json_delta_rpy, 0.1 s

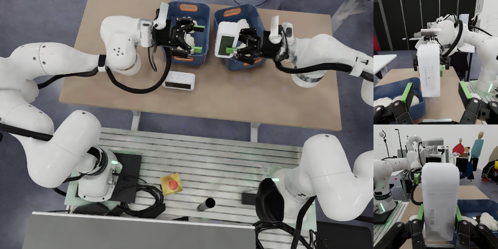R 426 -73 241, 3 100 -1, 100 -3 -1, 47. L 414 21 266, -2 -100 0, -100 2 0, 76. Camera -145 28 987, 32 2 -95, 10 -99 1

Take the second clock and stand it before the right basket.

{"right": {"position": {"x": 2.0, "y": -1.2, "z": -0.1}, "rotation": {"roll": -0.3, "pitch": 0.0, "yaw": -0.3}, "grip": 0.09}, "left": {"position": {"x": -0.5, "y": -0.2, "z": 0.0}}}
